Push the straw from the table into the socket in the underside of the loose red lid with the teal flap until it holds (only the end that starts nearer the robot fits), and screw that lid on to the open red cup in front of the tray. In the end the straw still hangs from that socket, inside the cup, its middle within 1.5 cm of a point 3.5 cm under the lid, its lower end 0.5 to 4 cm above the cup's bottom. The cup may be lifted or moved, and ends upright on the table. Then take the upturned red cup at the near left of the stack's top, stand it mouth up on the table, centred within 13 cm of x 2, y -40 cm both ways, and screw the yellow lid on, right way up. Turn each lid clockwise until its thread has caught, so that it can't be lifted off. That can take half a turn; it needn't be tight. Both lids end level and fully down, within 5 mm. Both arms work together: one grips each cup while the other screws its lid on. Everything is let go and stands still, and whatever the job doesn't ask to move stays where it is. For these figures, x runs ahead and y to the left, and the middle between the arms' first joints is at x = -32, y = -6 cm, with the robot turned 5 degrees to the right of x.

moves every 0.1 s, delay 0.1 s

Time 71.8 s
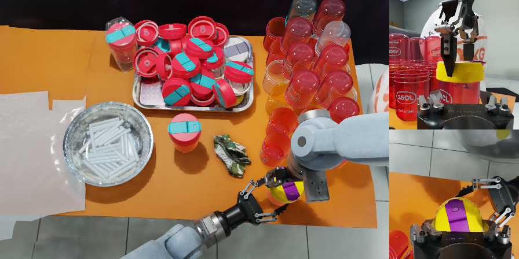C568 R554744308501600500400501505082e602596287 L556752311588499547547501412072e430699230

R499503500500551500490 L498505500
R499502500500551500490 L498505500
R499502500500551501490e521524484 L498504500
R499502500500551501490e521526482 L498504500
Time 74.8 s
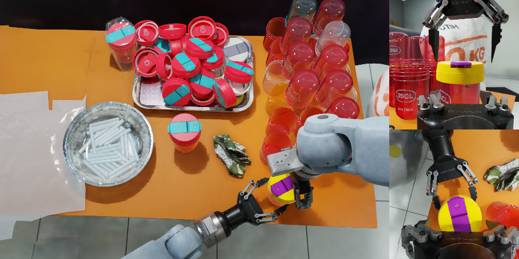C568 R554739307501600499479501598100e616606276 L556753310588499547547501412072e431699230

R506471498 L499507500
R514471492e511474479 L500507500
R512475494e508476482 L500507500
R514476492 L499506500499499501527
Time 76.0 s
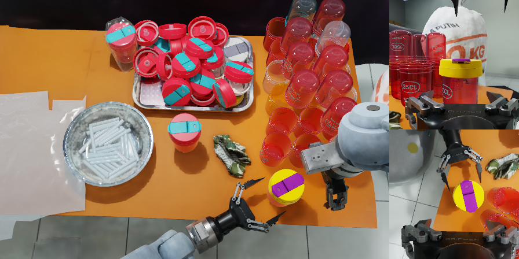C568 R564718302500600500480501598100e624591259 L550756307588500548548501412098e427699229

L480486497
Re496491503 L477490498
Re495490504 L484490499
L490490500e491498491
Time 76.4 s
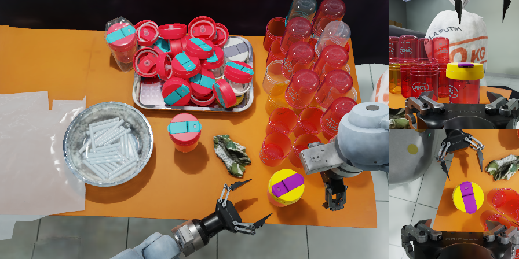C568 R564718303500600500479500598100e624590259 L542752306588499548548501412098e418697226

L491491501e493498490
L492493501
L493495501
Re494489505 L495496501
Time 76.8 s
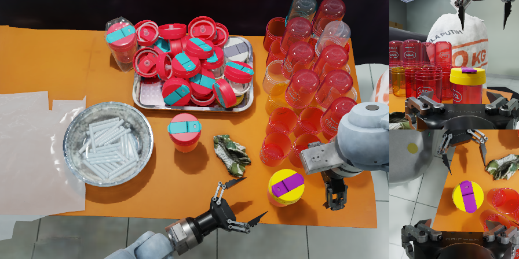C568 R564718302500600500479500598100e623589260 L538749307588499548548501412098e415696223

Re493487505 L495497500
R502499501 L496496500
L496496500e498500493
L497497500e501500492
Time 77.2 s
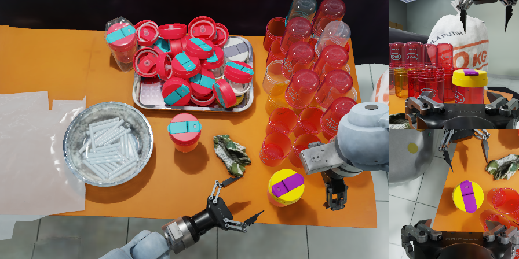C568 R564718303500600500479500598100e622587261 L536748307588499548548501412098e413696223

Re495492504 L498499500
Re495492504
hold
hold
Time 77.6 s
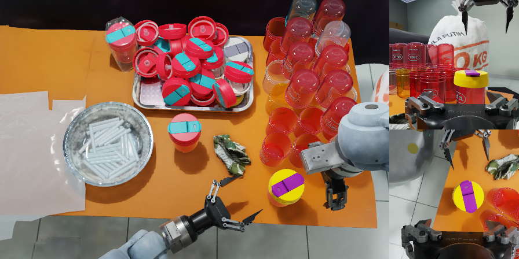C568 R564718302500600500479500598100e621585262 L535747308588499548548501412098e414696221

hold
hold
hold
hold
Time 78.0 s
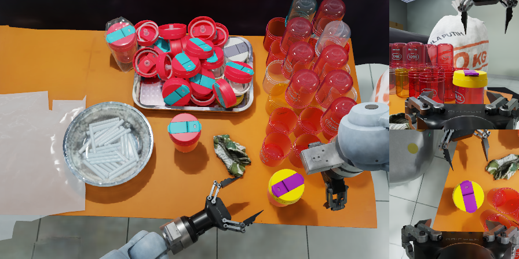C568 R564718302500600500479500598100e621585262 L535747307588499548548500412098e414696221

hold
hold
hold
hold
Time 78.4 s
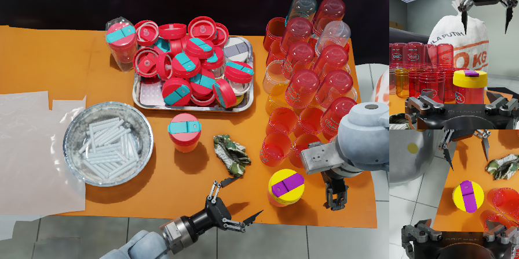C568 R564718302500600500479500598100e620585262 L535747307588499548548500412098e414696221

hold
hold
hold
hold
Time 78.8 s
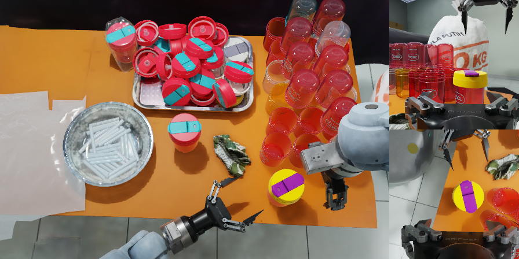C568 R564718302500600500479500598100e620585262 L535747307588499548548500412098e414696221

hold
hold
hold
hold
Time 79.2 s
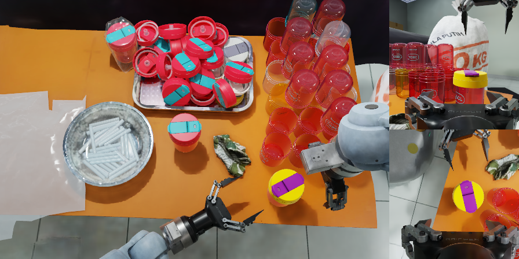C568 R564718302500600500479500598100e620585262 L535747307588499548548500412098e414696221

done
